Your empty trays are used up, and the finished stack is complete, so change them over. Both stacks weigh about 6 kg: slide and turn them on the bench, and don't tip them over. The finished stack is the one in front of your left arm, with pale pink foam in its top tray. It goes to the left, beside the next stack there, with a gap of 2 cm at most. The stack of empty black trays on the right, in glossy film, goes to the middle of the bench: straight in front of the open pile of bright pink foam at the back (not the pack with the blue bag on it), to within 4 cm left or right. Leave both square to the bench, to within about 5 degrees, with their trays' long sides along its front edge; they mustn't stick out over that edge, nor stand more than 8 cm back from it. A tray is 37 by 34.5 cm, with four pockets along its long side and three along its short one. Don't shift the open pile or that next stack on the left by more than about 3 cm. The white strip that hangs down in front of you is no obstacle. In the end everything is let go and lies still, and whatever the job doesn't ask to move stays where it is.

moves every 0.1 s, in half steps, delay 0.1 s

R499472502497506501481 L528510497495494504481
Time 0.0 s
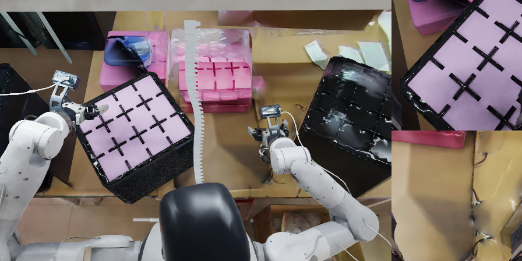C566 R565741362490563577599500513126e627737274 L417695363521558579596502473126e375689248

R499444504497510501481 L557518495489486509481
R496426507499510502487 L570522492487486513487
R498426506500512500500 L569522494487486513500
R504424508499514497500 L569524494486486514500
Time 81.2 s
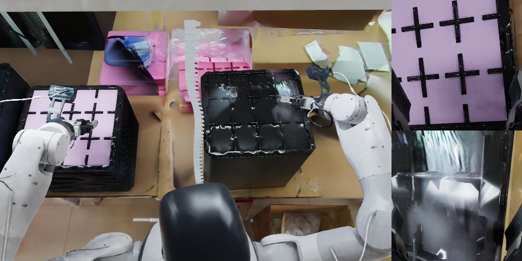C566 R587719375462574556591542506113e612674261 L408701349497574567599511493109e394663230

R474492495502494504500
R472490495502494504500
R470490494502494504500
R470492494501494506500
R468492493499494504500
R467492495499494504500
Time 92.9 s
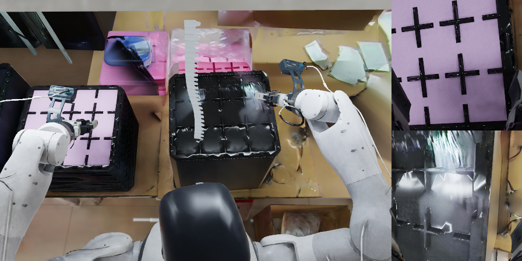C566 R565702370469574560594534507126e604666256 L408701349497574567599511493109e394663230

R541438467518506473500
R545440465520508470500
R548442465518508469500
R529464478511506483500
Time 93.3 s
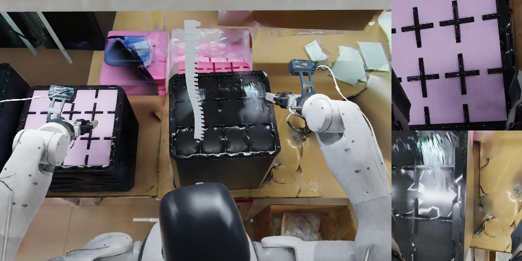C566 R572692364485570569599516506126e604665248 L408701349497574567599511493109e394663230

R510488492e507504490
R504504498e509506501
R498502499
hold
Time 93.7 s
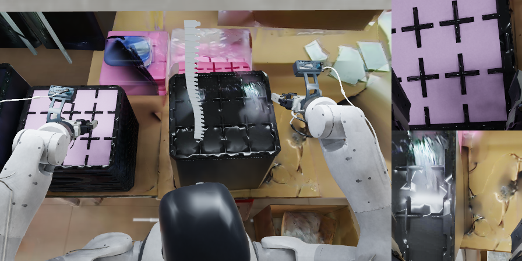C566 R575689362490569572599511504126e603665244 L408701349497574567599511493109e394663230

hold
hold
hold
hold
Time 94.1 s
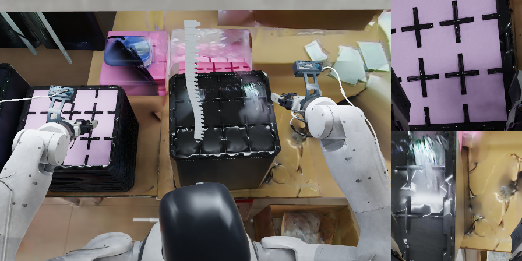C566 R575689362489569572599511504126e603665244 L408701349497574567599511493109e394663230

hold
hold
hold
hold
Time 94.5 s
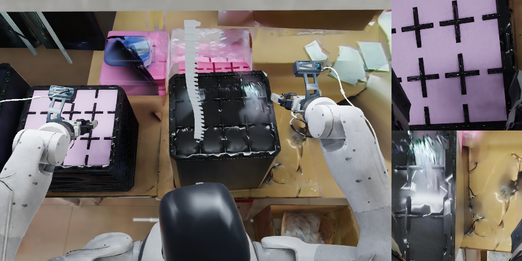C566 R575689362489569572599511504126e603665244 L408701349497574567599511493109e394663230

hold
hold
hold
hold
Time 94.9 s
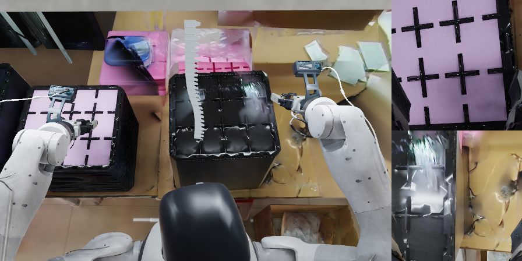C566 R575689362489569572599511504126e603665244 L408701349497574567599511493109e394663230

done
